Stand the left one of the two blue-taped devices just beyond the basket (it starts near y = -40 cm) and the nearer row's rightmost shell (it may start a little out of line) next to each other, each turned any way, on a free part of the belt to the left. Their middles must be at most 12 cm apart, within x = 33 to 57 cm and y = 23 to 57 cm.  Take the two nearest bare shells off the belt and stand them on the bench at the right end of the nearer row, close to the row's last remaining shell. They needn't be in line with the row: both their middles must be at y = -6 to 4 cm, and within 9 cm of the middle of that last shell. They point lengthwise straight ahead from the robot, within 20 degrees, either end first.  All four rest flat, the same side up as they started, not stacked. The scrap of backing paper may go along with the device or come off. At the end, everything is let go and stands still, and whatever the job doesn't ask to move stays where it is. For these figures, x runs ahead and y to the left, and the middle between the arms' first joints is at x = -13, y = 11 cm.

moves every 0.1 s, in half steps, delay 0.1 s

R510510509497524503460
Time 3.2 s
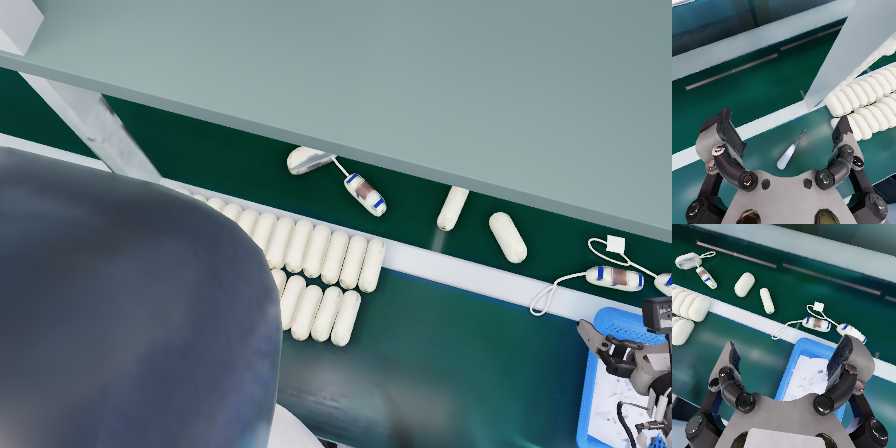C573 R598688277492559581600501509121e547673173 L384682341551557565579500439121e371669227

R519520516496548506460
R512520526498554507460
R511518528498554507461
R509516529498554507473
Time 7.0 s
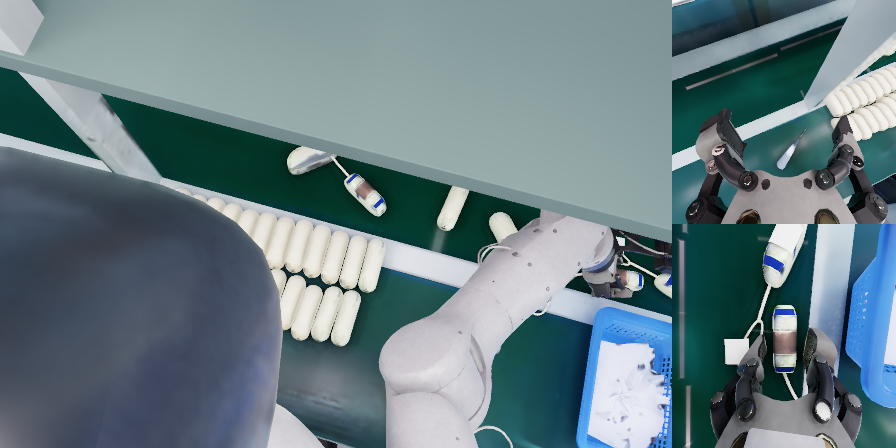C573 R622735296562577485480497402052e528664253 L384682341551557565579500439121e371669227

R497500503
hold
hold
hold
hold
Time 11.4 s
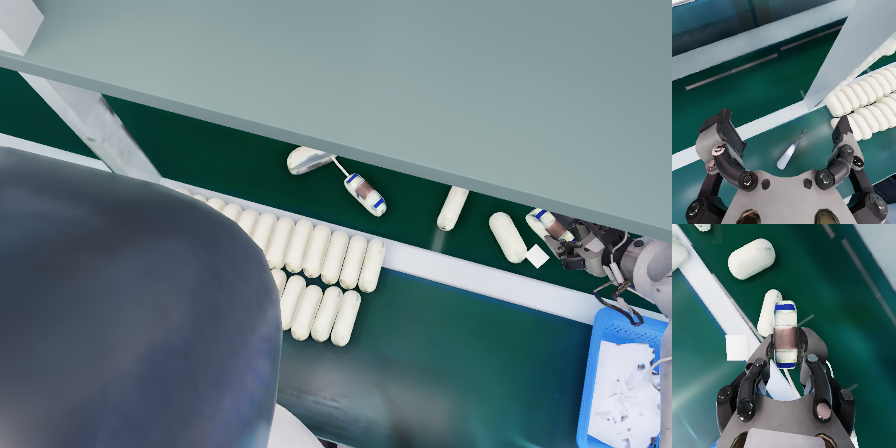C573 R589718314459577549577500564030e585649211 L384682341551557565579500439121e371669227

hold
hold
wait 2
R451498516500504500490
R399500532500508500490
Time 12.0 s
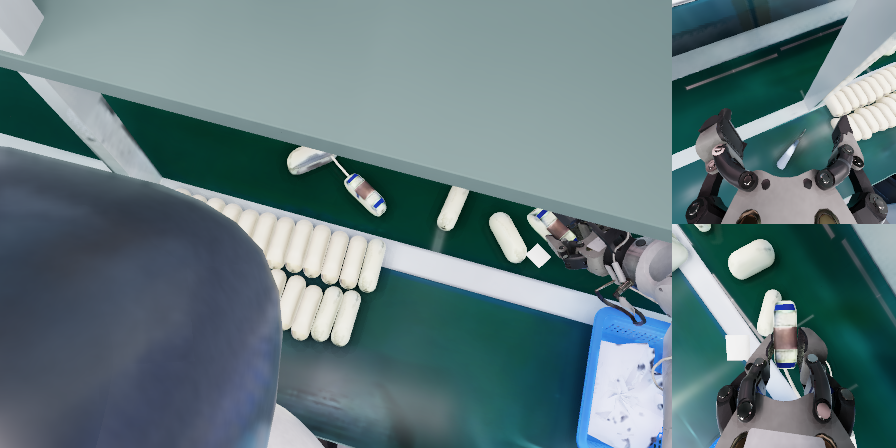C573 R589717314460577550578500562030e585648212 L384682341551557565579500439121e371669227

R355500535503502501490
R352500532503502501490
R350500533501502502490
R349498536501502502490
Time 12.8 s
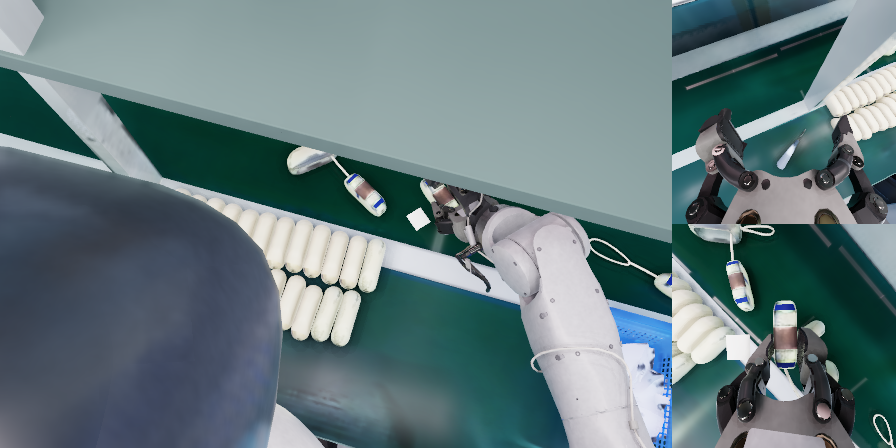C573 R541718329468577555586499551030e575660216 L384682341551557565579500439121e371669227

R348488540503504503490e420556547
R346488539504504505490
R350488537503504503490
R352490539501504504490
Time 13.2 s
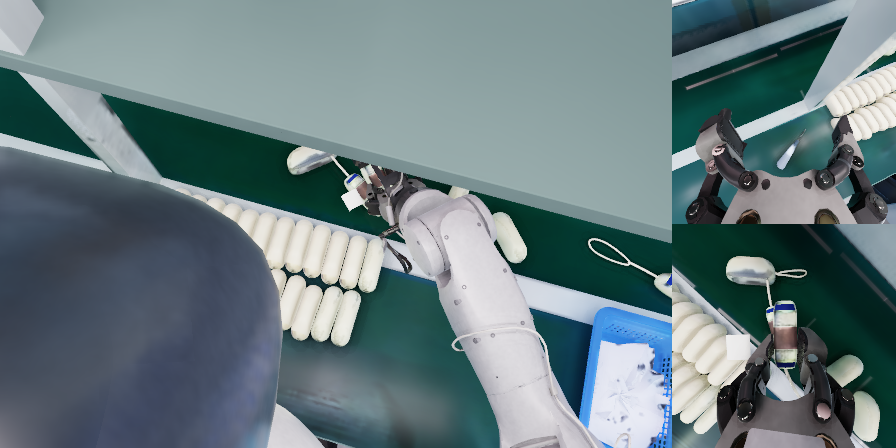C573 R515718337471576558589498546030e561669226 L384682341551557565579500439121e371669227

R357496539501506504490
R358496538503506501490
R357496535501506502490e389510552
R358494536501506502490e384502550
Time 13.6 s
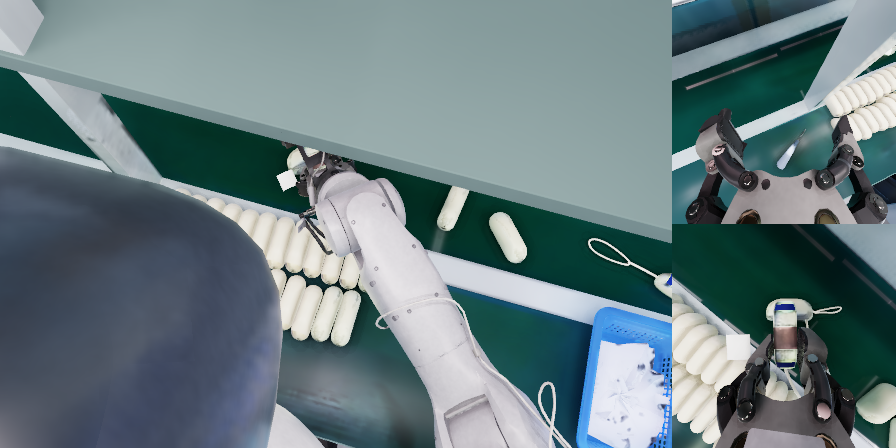C573 R489718345475575561591497541030e544672237 L384682341551557565579500439121e371669227

R355494535500508504490
R356494537501506502490
R362514537503504501490
R368532535503506501490
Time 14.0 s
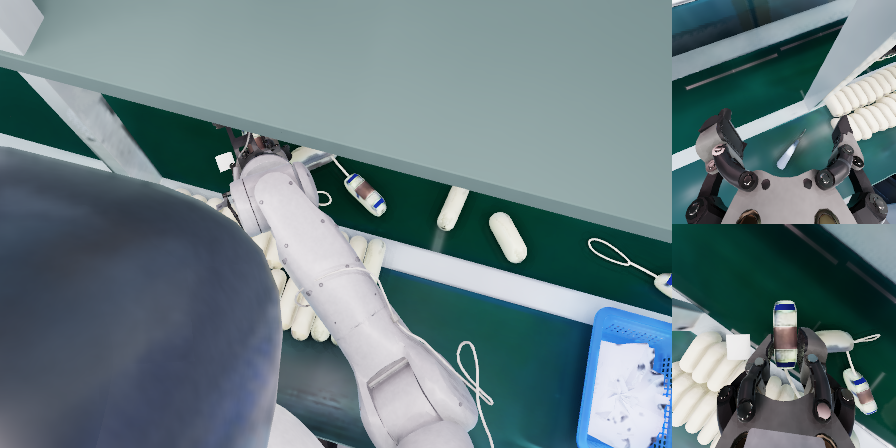C573 R464718352478575563593498535030e522670246 L384682341551557565579500439121e371669227

R412550516
R448550505
R483548500
R493540498
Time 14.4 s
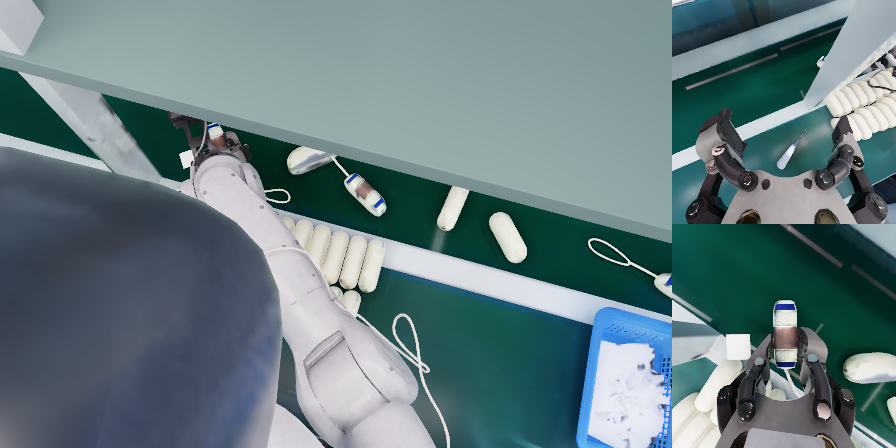C573 R449728356479574564594498533030e506663252 L384682341551557565579500439121e371669227

R494528500
R496522500
R496514500
R496510500
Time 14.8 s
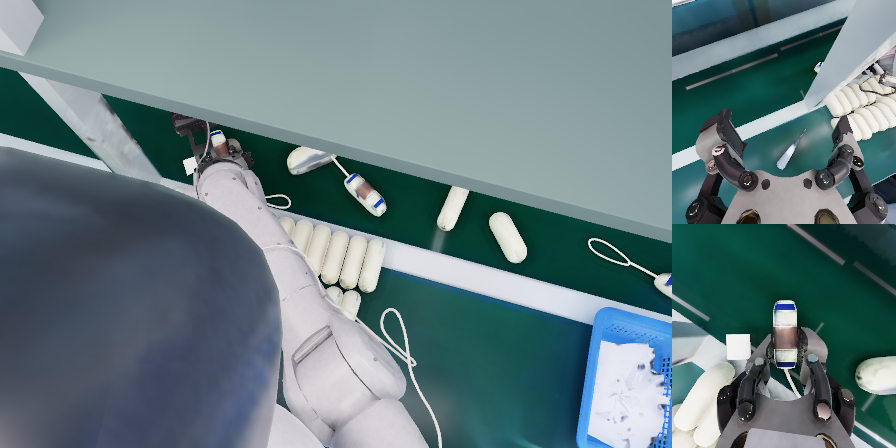C573 R449734356480574564594498533030e503661253 L384682341551557565579500439121e371669227

R494502500e501490508
R494500500e503494507
hold
hold
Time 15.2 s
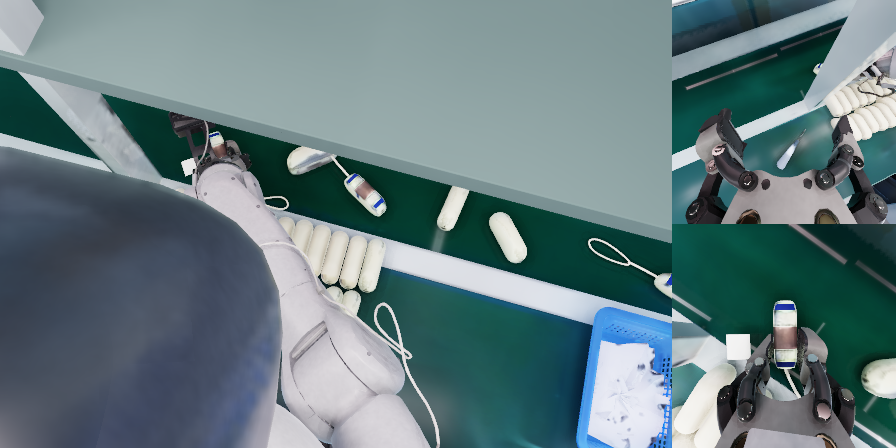C573 R448735356479574563594498533030e502659254 L384682341551557565579500439121e371669227

hold
R500498500500498500514
R500498500500498500513
R500498500500500500511
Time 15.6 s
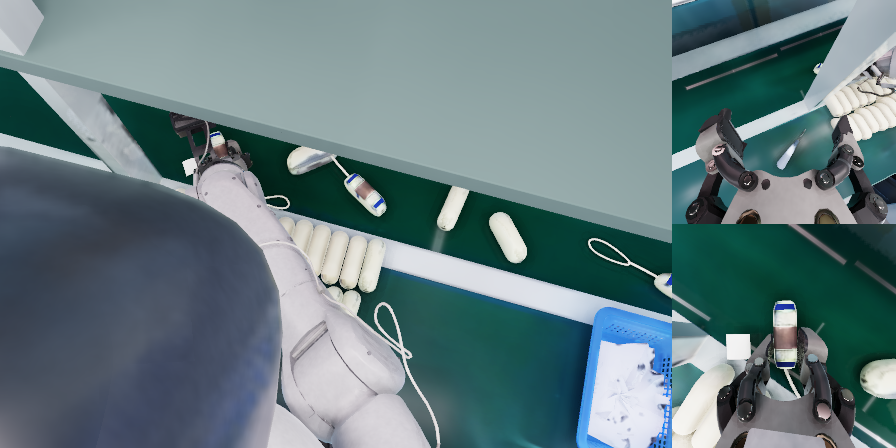C573 R449735356479575563594498534035e502659254 L384682341551557565579500439121e371669227

R494496500
R494496500
R496496500
hold
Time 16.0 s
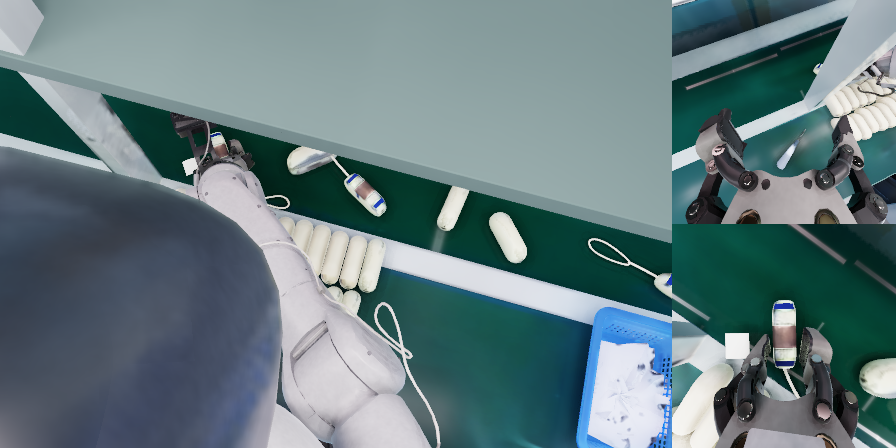C573 R449735356479574563594498533041e502660254 L384682341551557565579500439121e371669227

R500490500
R502480499
R501462502
R500452500
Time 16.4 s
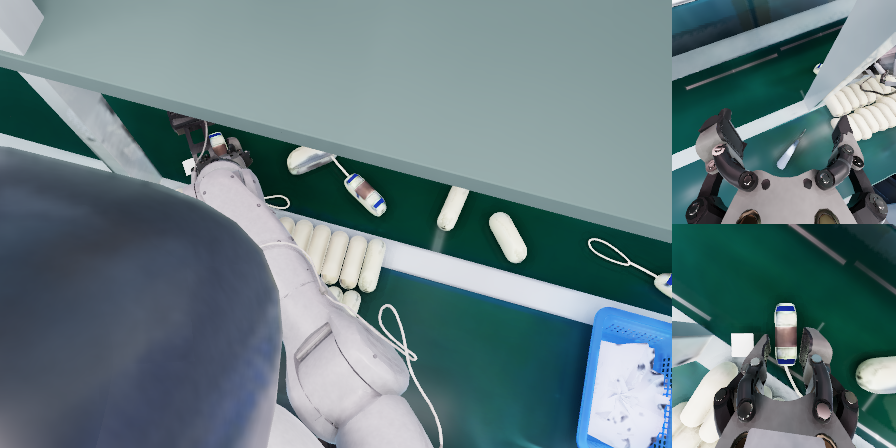C573 R448732356479575563594498534041e505661253 L384682341551557565579500439121e371669227

R519436478498506501500
R538422454496514501500
R560448426496518501500
R572480407494518502500e591550447
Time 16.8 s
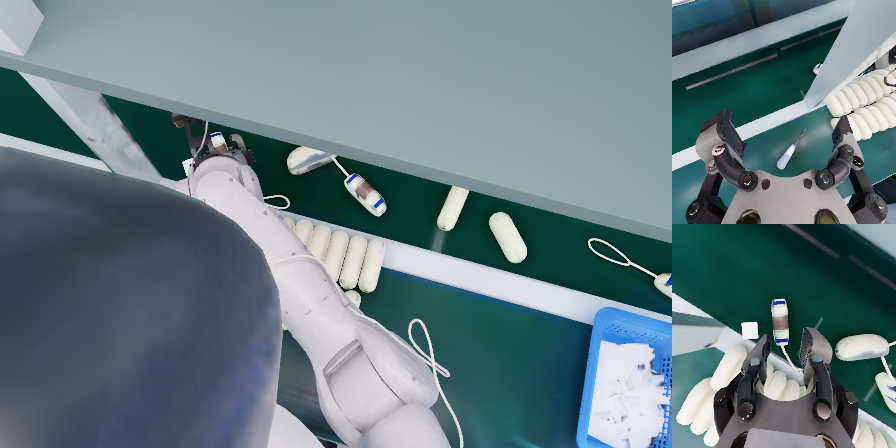C573 R454719350484576563596499527041e514667249 L384682341551557565579500439121e371669227

R580504395492520501500e587546437
R583504396492522501500
R580504395492522501500
R579504393492522501500
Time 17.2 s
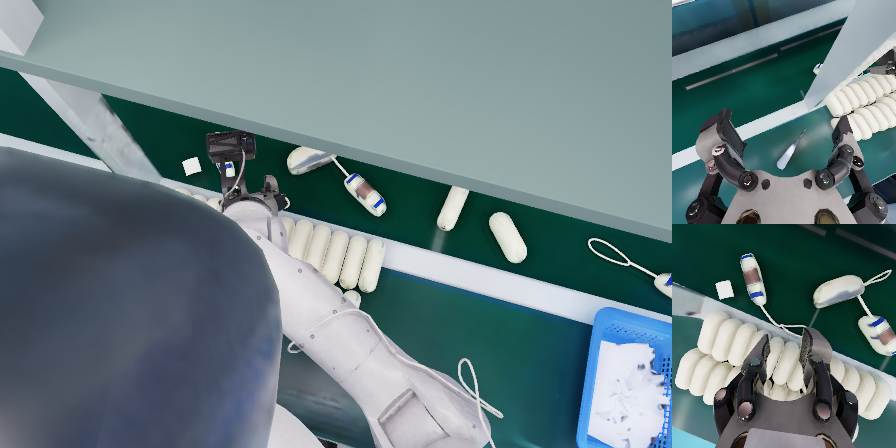C573 R469717330493579561599501511041e530675237 L384682341551557565579500439121e371669227

R579504393492524501500e539532406
R579504393491524499500e524530395
R576508390489524504500
R578504394491524504500
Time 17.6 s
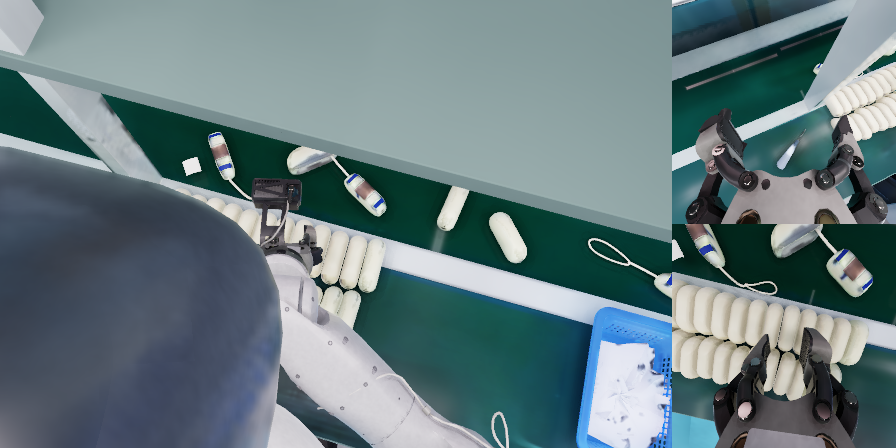C573 R485718309503583556600501494041e538680220 L384682341551557565579500439121e371669227

R583504396492522501500e524506388
R580506395492520501500e512502372
R565516405490520502500
R553520425492518501500
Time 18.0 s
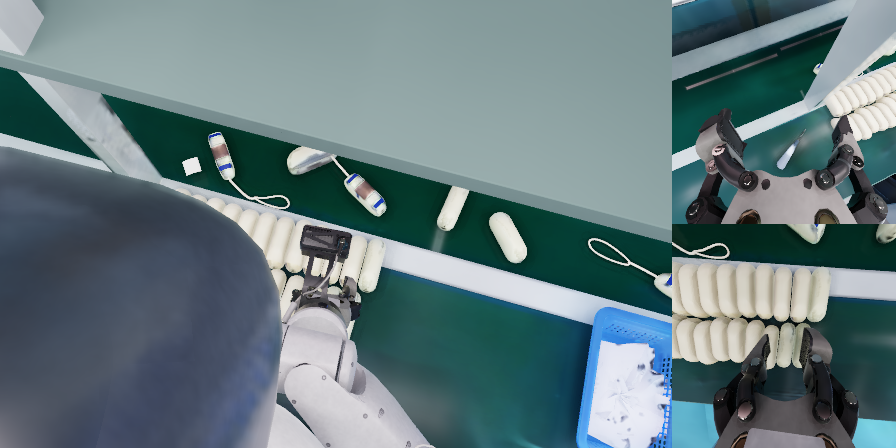C573 R500718289510585551598501479041e544681200 L384682341551557565579500439121e371669227

R534522455496510500500e485494431
R522522474e469498435
R505516485
R502506493
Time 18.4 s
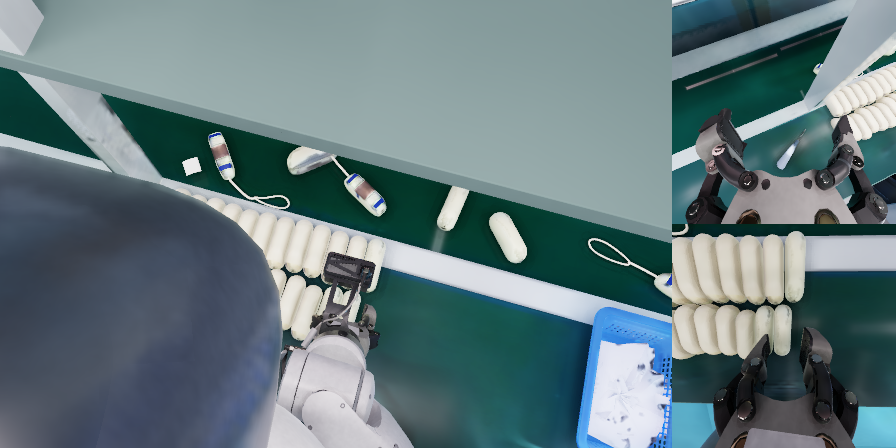C573 R507722281514586548596500473041e543680188 L384682341551557565579500439121e371669227

hold
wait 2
R500514504501504502494
R498528505501508502494
R500538500498506501500e452504475
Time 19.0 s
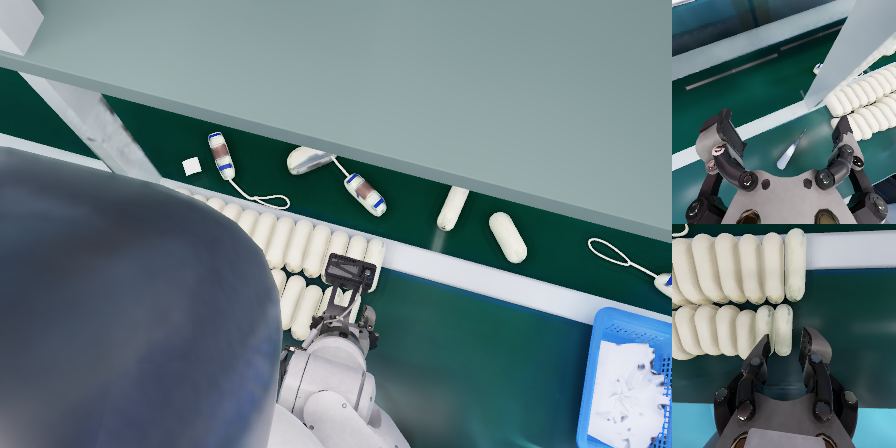C573 R506723282513586549596501472038e541680186 L384682341551557565579500439121e371669227

R501538497e445502467
R503538490
R507536491
R510530492e464498477
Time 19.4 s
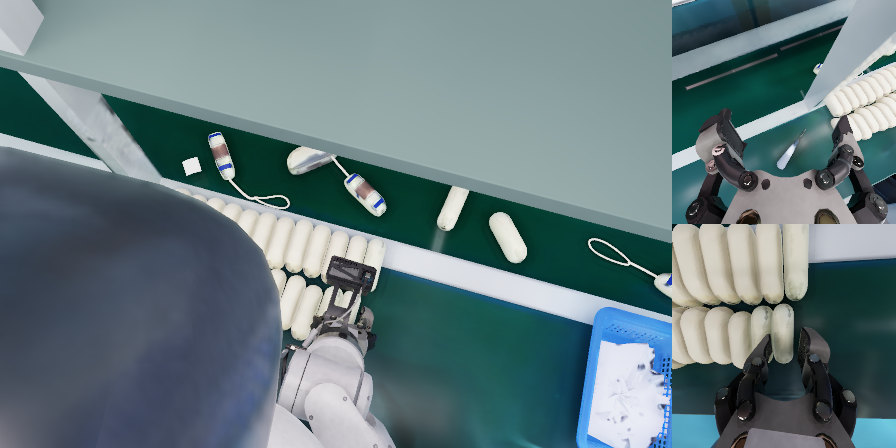C573 R506729282513586549595502470036e534680181 L384682341551557565579500439121e371669227

R511526494e454496475
R503520490
R502512493
R501508497
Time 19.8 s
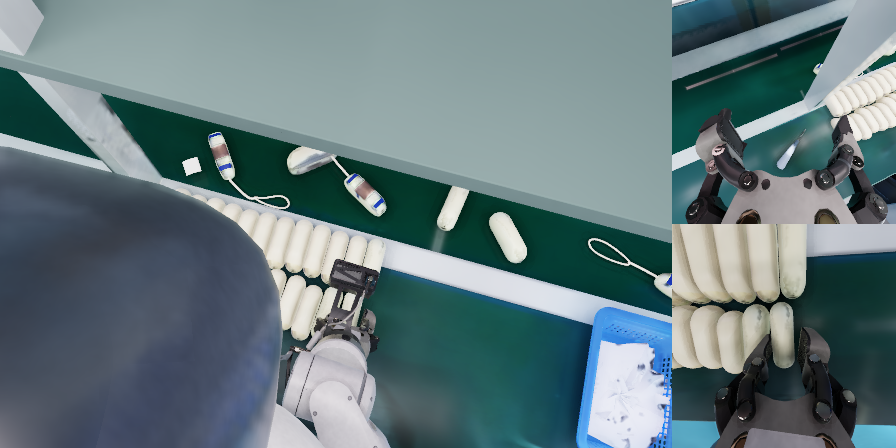C573 R508732281514586549595502470036e529679178 L384682341551557565579500439121e371669227

R501506497
R501506497
R501506497
R501506497
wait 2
